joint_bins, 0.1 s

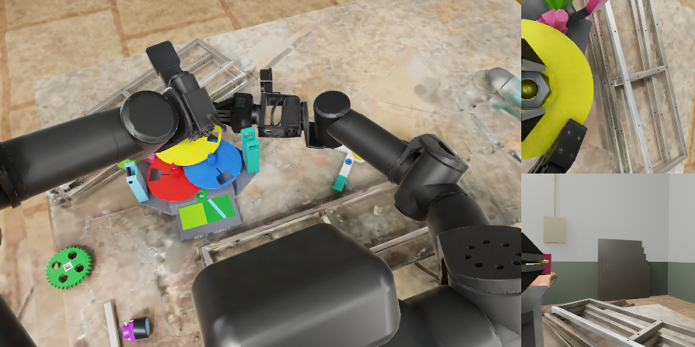R joints -52 -30 52 -60 -136 45 9, 597 -28 201, 42 91 -2, 0 -2 -100, 3. L joints 73 158 71 -97 158 0 73, 540 18 232, 50 8 -86, 16 -99 0, 36. Camera 12 44 877, 48 -18 -86, -35 -94 0

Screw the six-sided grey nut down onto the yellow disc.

128 128 128 128 128 128 128 0 126 124 127 129 123 145 117 0
